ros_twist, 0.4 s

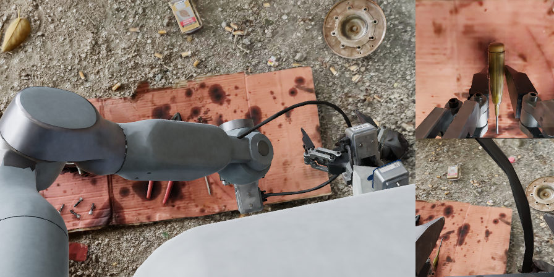R 314 -218 266, 82 11 -56, 14 -99 1, 101. L 277 -70 23, 3 -7 -100, 0 100 -7, 17. Camera 97 40 1205, 23 -4 -97, -18 -98 0

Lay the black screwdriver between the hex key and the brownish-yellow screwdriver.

right_twist: {linear: {x: 0.000, y: 0.000, z: 0.000}, angular: {x: 0.00, y: 0.00, z: 0.00}}
right_gripper: {position: 0.101}
left_twist: {linear: {x: 0.004, y: 0.002, z: 0.001}, angular: {x: 0.00, y: 0.01, z: 0.00}}
left_gripper: {position: 0.027}
